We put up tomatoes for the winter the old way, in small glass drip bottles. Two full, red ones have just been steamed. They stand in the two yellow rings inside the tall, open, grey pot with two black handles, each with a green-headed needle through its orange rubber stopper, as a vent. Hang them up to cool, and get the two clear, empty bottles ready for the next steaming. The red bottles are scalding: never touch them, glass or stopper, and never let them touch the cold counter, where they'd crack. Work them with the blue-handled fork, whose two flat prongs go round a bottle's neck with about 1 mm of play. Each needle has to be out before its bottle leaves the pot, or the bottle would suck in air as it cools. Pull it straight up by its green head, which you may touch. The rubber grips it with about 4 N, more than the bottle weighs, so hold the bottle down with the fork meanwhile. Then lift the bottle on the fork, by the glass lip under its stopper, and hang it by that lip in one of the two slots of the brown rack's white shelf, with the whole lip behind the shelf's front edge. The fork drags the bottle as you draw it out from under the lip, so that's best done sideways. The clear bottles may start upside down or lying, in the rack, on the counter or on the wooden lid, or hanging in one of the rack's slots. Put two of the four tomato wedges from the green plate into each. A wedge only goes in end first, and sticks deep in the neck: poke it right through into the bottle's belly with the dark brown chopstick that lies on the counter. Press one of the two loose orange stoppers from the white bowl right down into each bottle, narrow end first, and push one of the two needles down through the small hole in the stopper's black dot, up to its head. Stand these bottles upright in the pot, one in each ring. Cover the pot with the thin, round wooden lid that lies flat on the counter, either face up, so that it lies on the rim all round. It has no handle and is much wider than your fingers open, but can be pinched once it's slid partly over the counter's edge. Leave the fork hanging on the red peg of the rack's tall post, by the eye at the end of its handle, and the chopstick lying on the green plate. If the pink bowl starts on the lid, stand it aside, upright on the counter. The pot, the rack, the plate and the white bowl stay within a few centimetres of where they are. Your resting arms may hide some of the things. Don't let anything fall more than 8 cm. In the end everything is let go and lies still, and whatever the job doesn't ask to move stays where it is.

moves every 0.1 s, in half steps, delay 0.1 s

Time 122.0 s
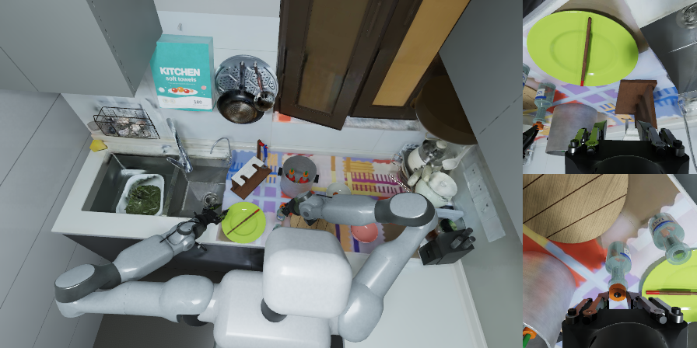C558 R532808389475587541423508436026e618684327 L465798385548557567418501557045e374716277

R505516495
R505516495
R505510495
R504508498
R503508496
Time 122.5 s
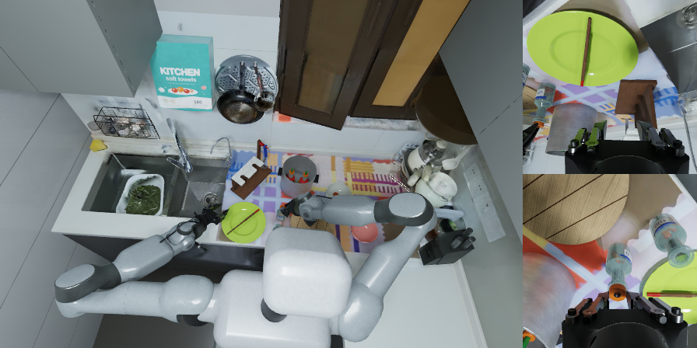C558 R533809388475587541423508436026e618685328 L465798385548557567418501557045e374716277

R503506496
R503506496
R503508496
R503506496
R503506496
R503506496
R503506496
R503506496
R503506496
R503506496
R502504498
R500500500
R500500500498500500516
R500500500498498500516
R502500500500500500512
R502500504
hold
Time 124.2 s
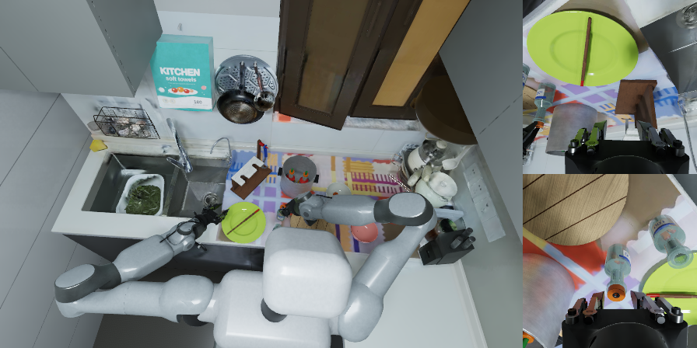C558 R533809388475588541424508436041e618685327 L465798385548557567418501557045e374716277

hold
hold
R508474497500502502489
R513448492500506502489
R537458506504514503492
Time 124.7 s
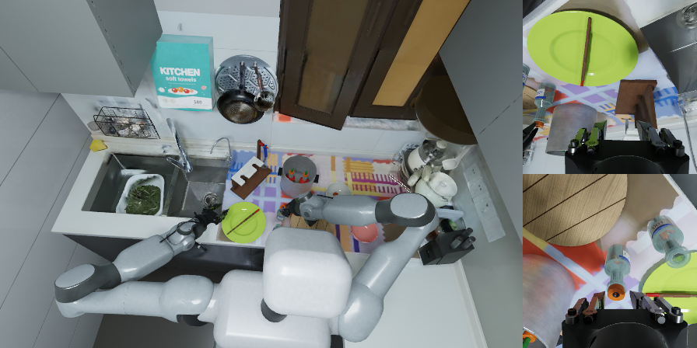C558 R534806387475588540422507438032e620684325 L465798385548557567418501557045e374716277

R555482520507522507500
R571508520505526507500
R571518520505526507500
R571522520505526507500
R571524518505528507500
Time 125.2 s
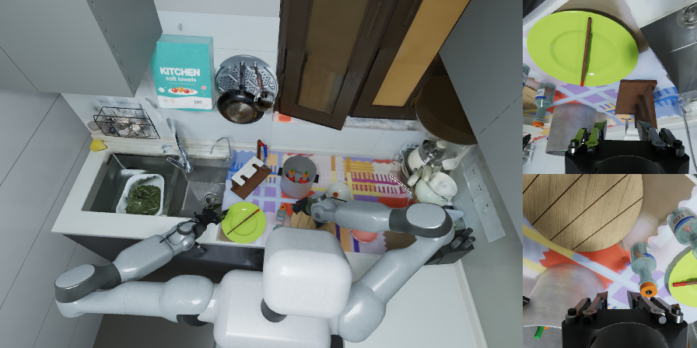C558 R549805392479584551411505455030e629686317 L465798385548557567418501557045e374716277

R571524518505528507500
R568524516503526508500
R571524520503526508500
R573522521505528507500
R573524519505528505500
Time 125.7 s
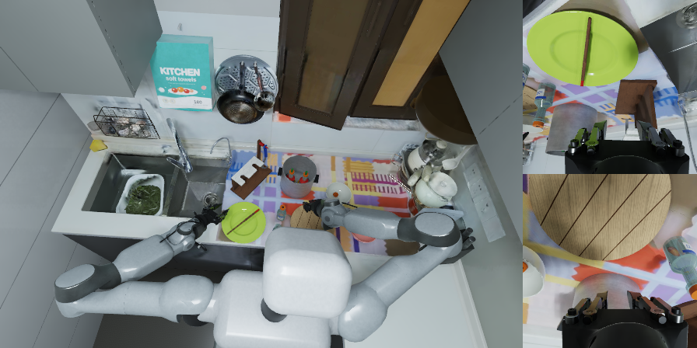C558 R565810398487580559402500478030e636693312 L465798385548557567418501557045e374716277

R571524518505526505500
R571524520505526507500e523534477
R575524519505526507500e523534477
R573522521505528507500
R571520522505528507500
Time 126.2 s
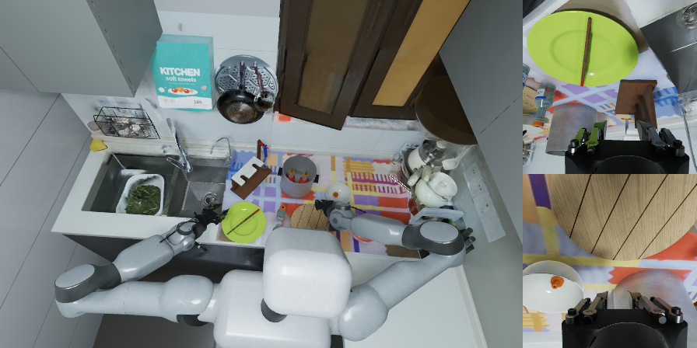C558 R583816403496576564400494501030e641700307 L465798385548557567418501557045e374716277

R569520522505526507500
R569522520505526505500
R542514513502516504500
R535512510502512504500
R538508516505514505500
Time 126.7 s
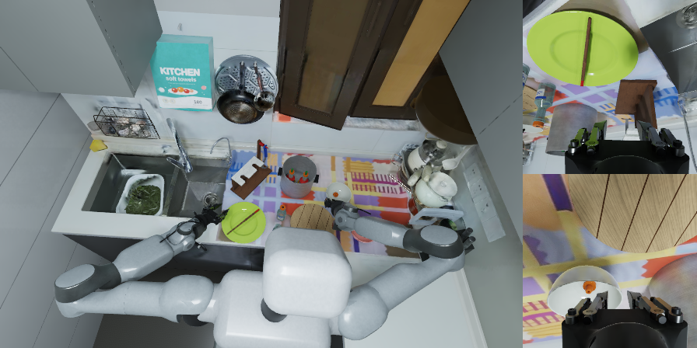C558 R596820407504574567402489518030e643704306 L465798385548557567418501557045e374716277

R544512513504516503500
R527506509502510502500
R521506508500508502500
R521504510502508502500
R521504508502508502500
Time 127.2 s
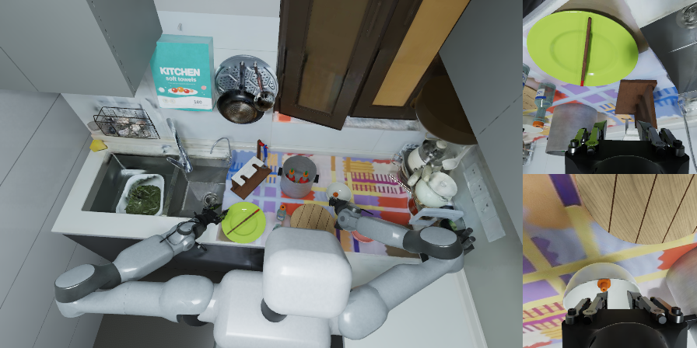C558 R603822409509573568405487527030e643706305 L465798385548557567418501557045e374716277

R517504506502506502500
R515500506502506502500
R513502505
R513500507502504502500
R513500507
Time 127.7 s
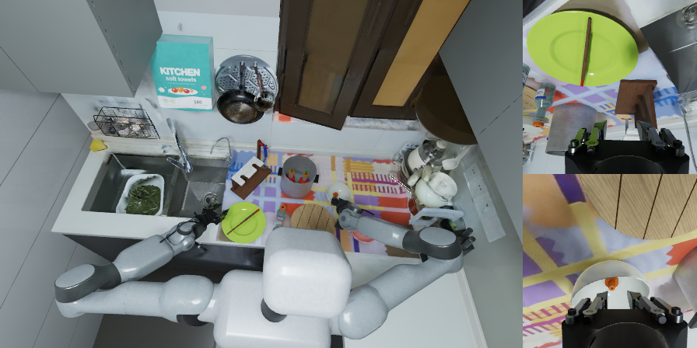C558 R606823410511572568406485531030e643707305 L465798385548557567418501557045e374716277

R511502505500504502500
R509500505
R504498503
hold
hold
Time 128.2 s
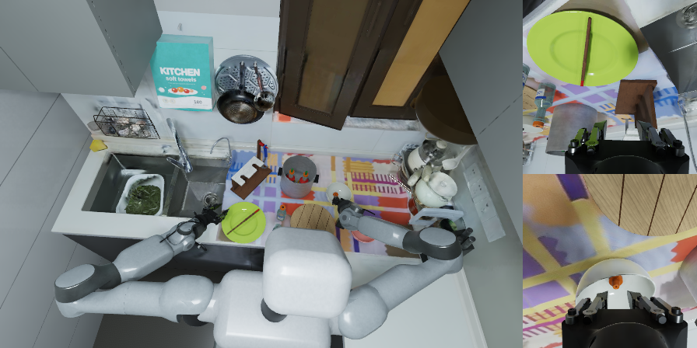C558 R607824411512572568407484533030e643708306 L465798385548557567418501557045e374716277

hold
R504512516
R505526528
R506532530
R503528526
R503520522
R502516518
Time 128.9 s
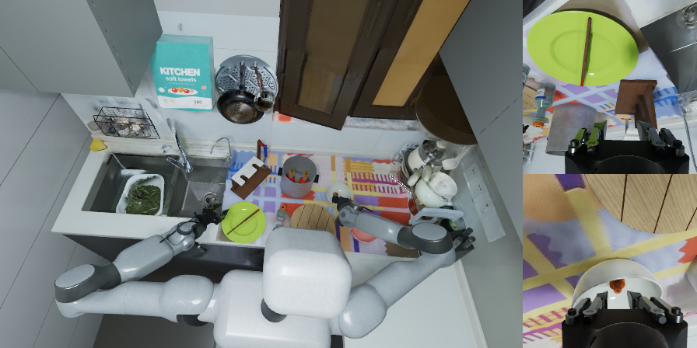C558 R609830417512573568407484533030e640711311 L465798385548557567418501557045e374716277

R500514516
R500512514
R499510512
R501508510
R501504506
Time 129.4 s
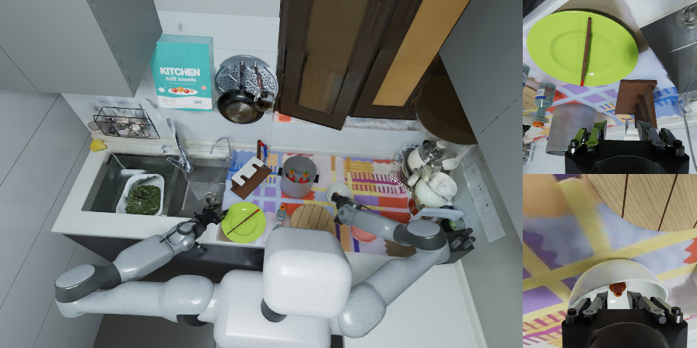C558 R609833419512572568407484533030e639713314 L465798385548557567418501557045e374716277

R499504506
R499506508
R499508508
R499504506
R498502502498500500476
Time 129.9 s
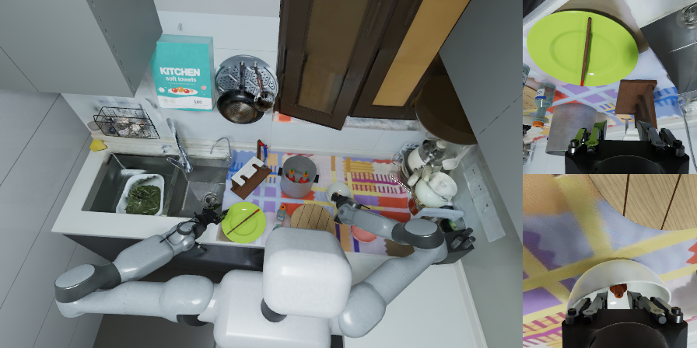C558 R610834421512572568407484533030e638713315 L465798385548557567418501557045e374716277

R498500502498500500476
R498498504500500500485
R498496504502500500494
R500498502500500500494
R500498500500500500494
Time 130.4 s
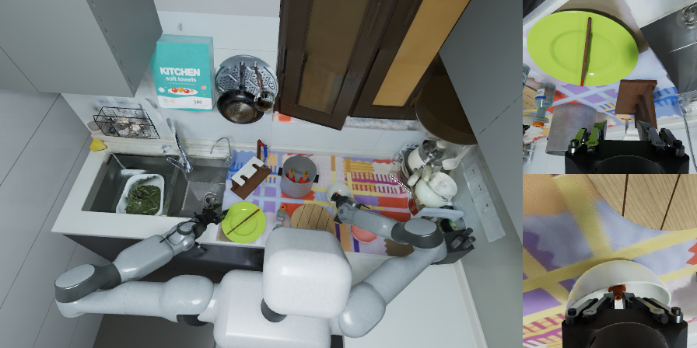C558 R610834421512573567407484533014e638713315 L465798385548557567418501557045e374716277

hold
R500498502
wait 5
R500468502 L524502495491504491500
R498440500 L547504490484510482500
R486426498502498516490 L558502493481512476500
R473430489502496530490 L558506493479510476500
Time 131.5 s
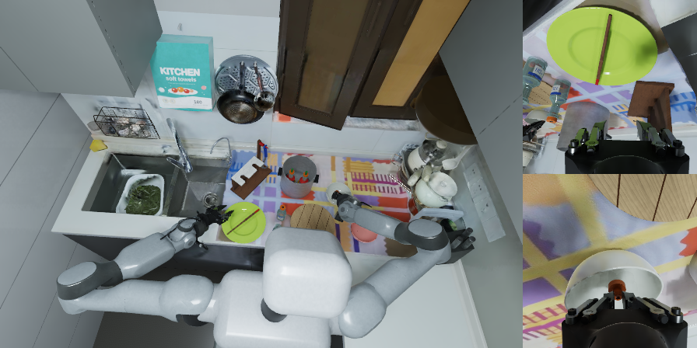C558 R607826420508574567407481532014e640710311 L474799382558557558423517561045e374718281

R463446480502498536490 L560504495481510474500
R451460476502498536490 L562502495481512474500
R444472469500496536490 L558498495481510474500
R444472471500496536490 L558492497481510472500
R446474470500496534490 L558484499482510472500
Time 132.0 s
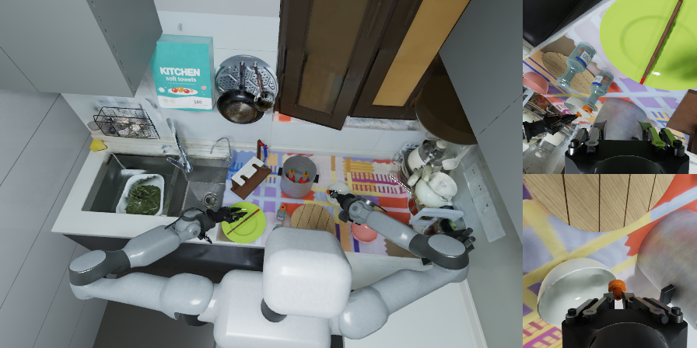C558 R594816414481571567417451528014e647710298 L491798379577549540437547562045e376723291

R442474471502496534490 L557480501482508472500
R442476469500496536490 L555474501484508470500
R442480467498494536490 L553470502484508470500
R444478471500496534490 L549468504484508470500
R442478469500496534490 L549464502484508470500
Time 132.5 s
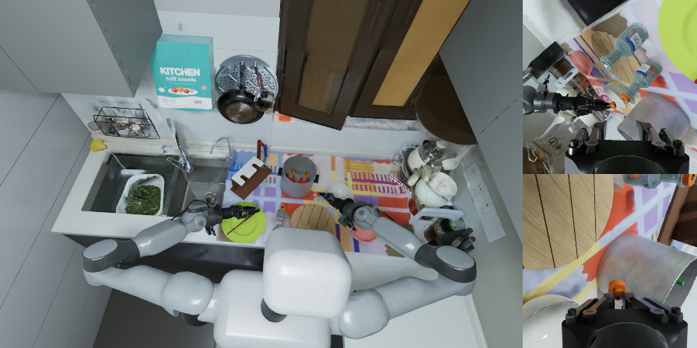C558 R578809407457561567436427524014e650712290 L506790379591530527459571558045e379729301

R440478467500494536490 L545468503486506471500
R442480467500496536490 L545470503488506471500
R444482467498496534490 L525486503494504485500
R439482465498494534490 L504500503
R440480469500494534490
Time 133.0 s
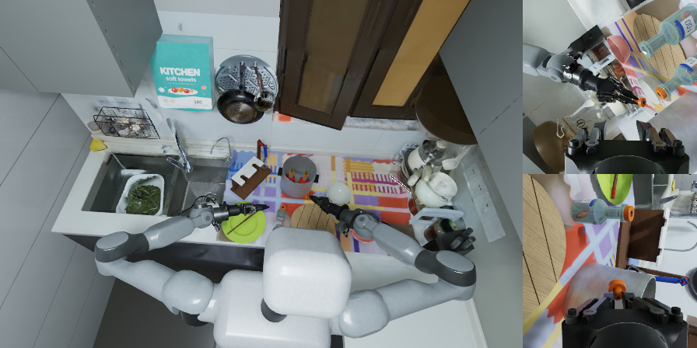C558 R563802400437542565462410521014e651716289 L514785379597515521475581553045e383733308

R437482465498494534490
R435482466498494534490
R435480466498494534490
R433482466498492534490
R433482466500492536490
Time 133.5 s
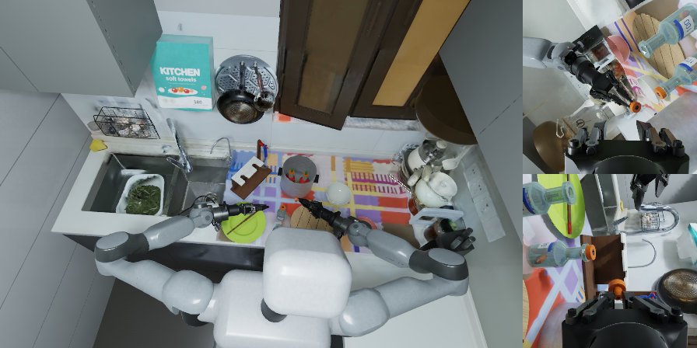C558 R547795392424519562491402519014e649720293 L514785379597515521475581553045e383733308

R436484467500494536490
R435488466498494534490
R459496477496494519490
R463496480498496516490
R464484484501498522490
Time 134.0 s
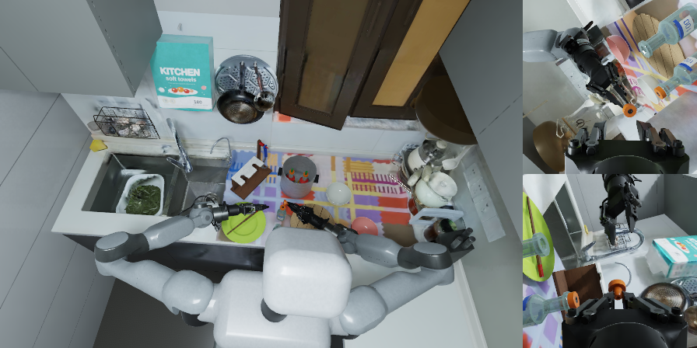C558 R536790387419499559515403519014e645727301 L514785379597515521475581553045e383733308

R459492479498496520490
R474498487497496512490
R479496490499496510490
R481492492499498512490
R481494490499498510490
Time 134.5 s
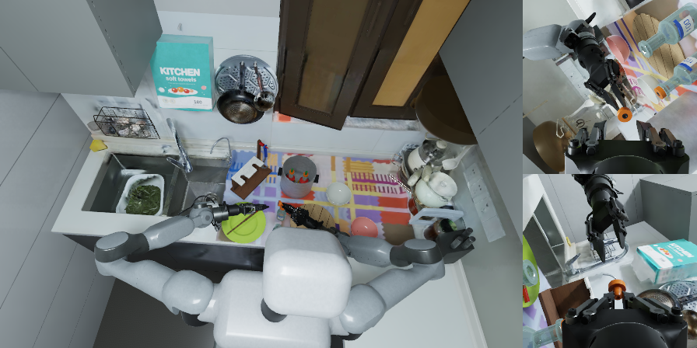C558 R529787383419488557527406520014e642731305 L514785379597515521475581553045e383733308

R483498492499498508490
R487496493501498506490
R489498493501498506490
R489496495499500506490
R489498495499498506490
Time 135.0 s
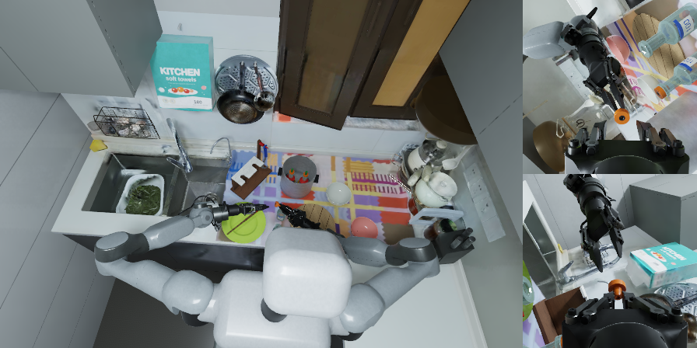C558 R526787382419484556532407520014e641734307 L514785379597515521475581553045e383733308

R489496493
R491498495
R496498498
hold
hold
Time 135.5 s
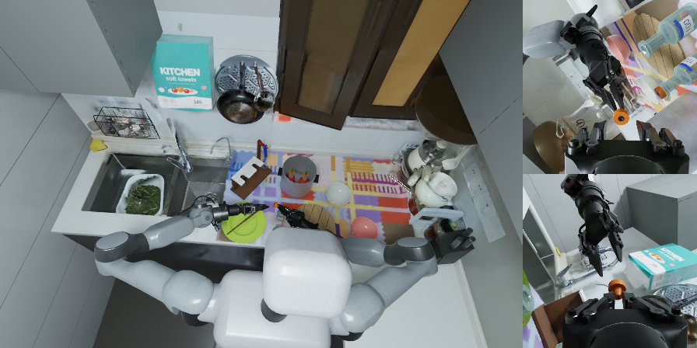C558 R525786381419482556534408520014e640735308 L514785379597515521475581553045e383733309

hold
L515502504
L525502507
L527502507500502498500
L521502508
L517502508
L517502506502500498500
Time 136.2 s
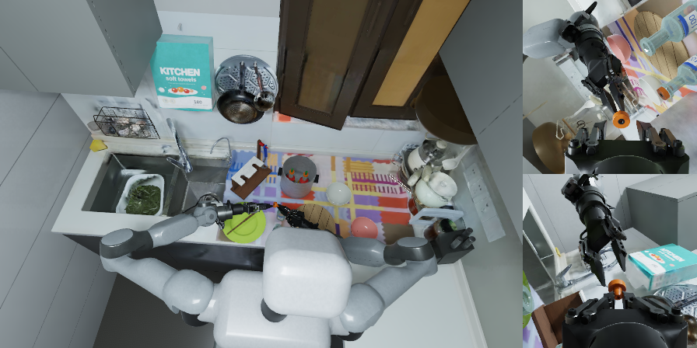C558 R524786381419482555534408520014e640735308 L519786381597515520476582553045e385735312

L515502506
L514504502
L514504502
L510504501500500500470
L504502500500500500470
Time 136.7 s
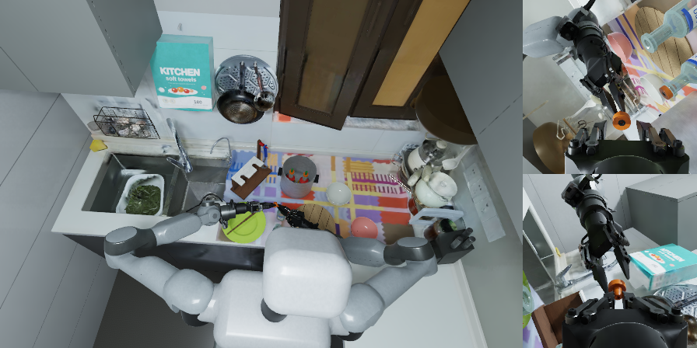C558 R524786381419482555534408520014e640735308 L522786382597514520477581554036e387736314

L502502500498500500479
L502502498498500500490
L502502498500500500490
L502502500500500500490
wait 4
R500500500500500502516
R500500498500500502516
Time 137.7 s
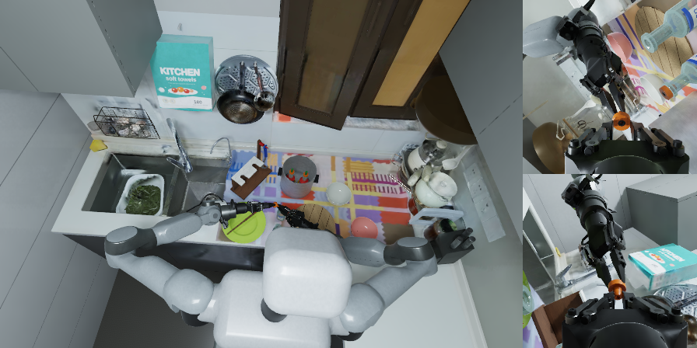C558 R525786381419482556534408520015e640735308 L523786382597514520477581554026e387736315

R500500498500500500513
hold
hold
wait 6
R520508498502498498493 L490498499497498506490
R540514495503498496493 L482496498493496513490
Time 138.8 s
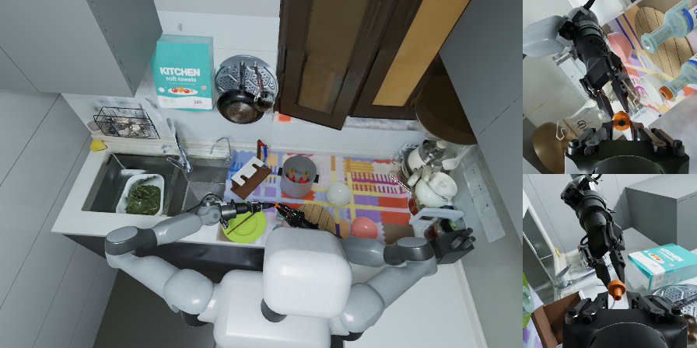C558 R525786380418482554534408520027e641734307 L522787382597516520475582552026e387736315

R550514498510494483495 L502500498491496523490
R546508494517490472500 L531510492489496529490
R546494500520490469500 L547506486492500531490
R546490496521488471500 L547508486492502535490
R546490496521488471500 L545506491496504535490
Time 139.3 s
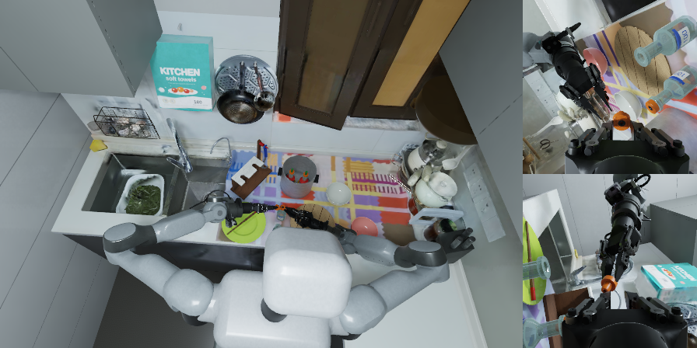C558 R535788377410493544511401509022e645727300 L527792380587545521450576542026e390732320

R546494496518490470500 L545508489500506534490
R544494495518490470500 L543512491500506536490
R543492493521488471500 L545512491500506536490
R541494493521488471500 L539514487504506536490
R544498497521488471500 L532520482506506535490
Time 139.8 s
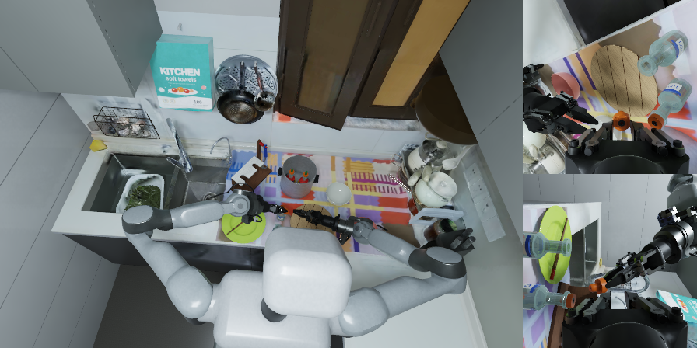C558 R545788374406513533484402491022e650719291 L537796378567572518429555544026e402729336

R544498495519488472500 L511518473506508535490
R544500495519488472500 L492514467508508535490
R542500495521488471500 L474510471510506535490
R538504495521488471500 L472506469510508533490
R522500499512494484500 L482500482506506519490
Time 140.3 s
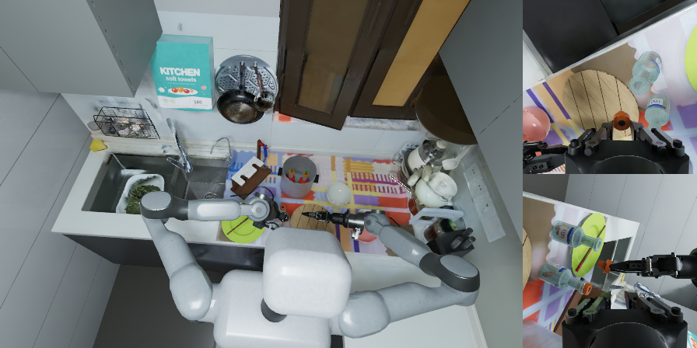C558 R555790371409533525461413470022e652715284 L534801370542589521418527551026e415723347

R518498500508496487500 L484498486506506517490
R519506494510492483500 L476502487509504521490
R520502496512492484500 L484500484508506519490
R514500498509496491500 L487500490506504513490
R506498499 L491502495505502509490
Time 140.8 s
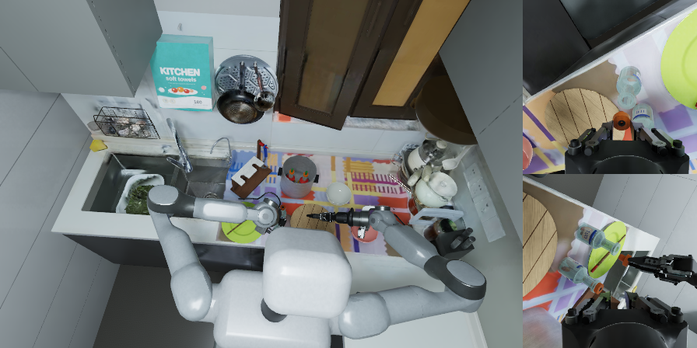C558 R559791371412542524452421461022e653714280 L529801367528593524417511555026e420719350

L491506495505502507490
L493508495503502506490
L494506497503502506490
Re499490508 L496504498503502506490
Re499488508 L496504498503500506490
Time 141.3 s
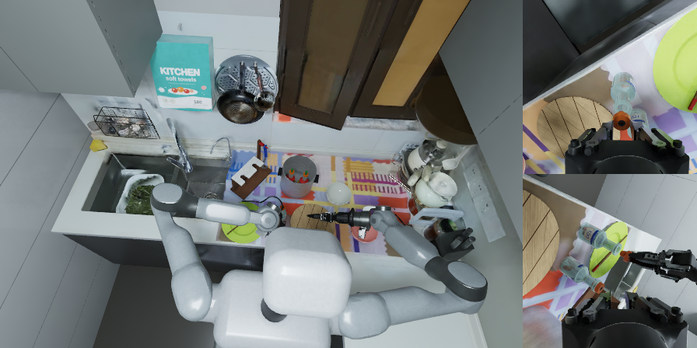C558 R559791371412541524452422461022e653713279 L527803365523594526418504557026e423718352

L496504498503500506490
hold
hold
hold
hold
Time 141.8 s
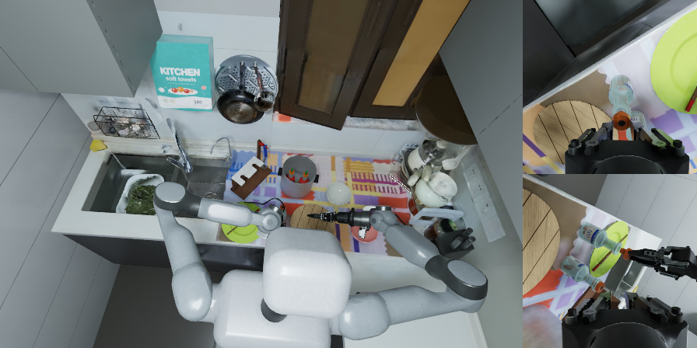C558 R559791371412542524452422461022e653712280 L527804365521594527418502557026e425718353

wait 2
L500506502498500502490
L500512502495500505490
L500516502
L498516504
L500518500
L500516500
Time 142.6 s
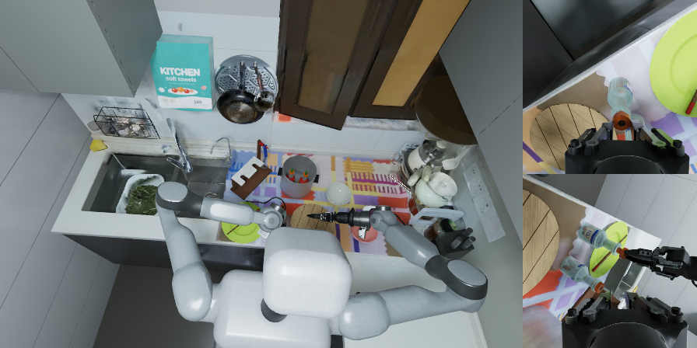C558 R559791371412542524452422461022e653712280 L527807365519595525418501557026e426718353

L500512498e502496502
L500510498e502494502
L498512498
L498510498
L498512496
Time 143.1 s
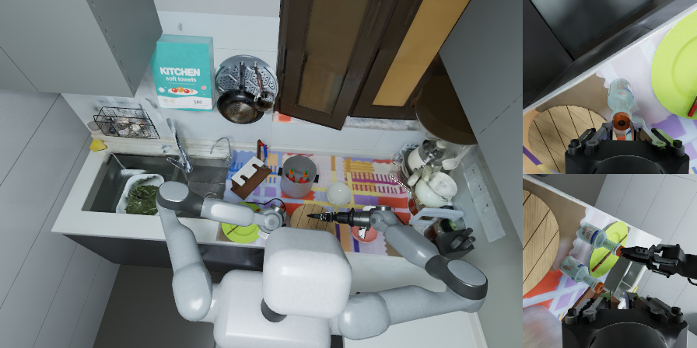C558 R559791371412542524452422461022e653712280 L527809365519595526418501557026e427718353

L498510496
L498508496
L498506496
L498506496
L498506496
L498506496
L498506496
L498506496
L498506496
L498506496
L498506496
L498506496
L498506496
L498504498
L500500500
L500500500498500500516
L500502500498500500516
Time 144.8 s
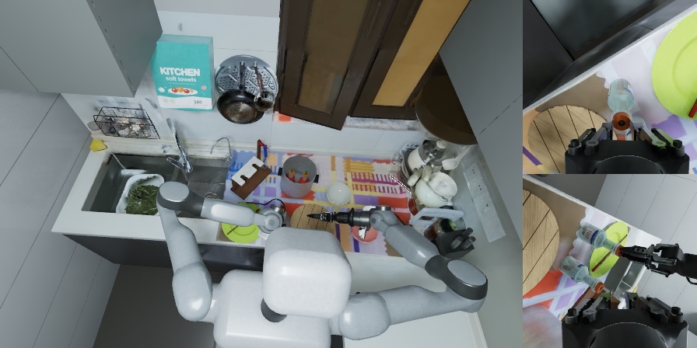C558 R559791371412542524452422461022e653712280 L527809365519595525418501557028e427719353

L498502500500500500512
hold
hold
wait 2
L500470500500500498495
L496440500502500496495
